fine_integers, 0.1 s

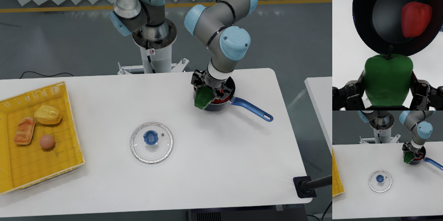R 329 412 149, 0 -13 -99, 2 99 -13, 66. Camera 781 494 895, -39 -22 -90, -46 89 -1
32887,41186,14933,-363,-31334,2022,6623

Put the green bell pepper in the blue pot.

26346,40831,15280,-62,-31306,2783,2659
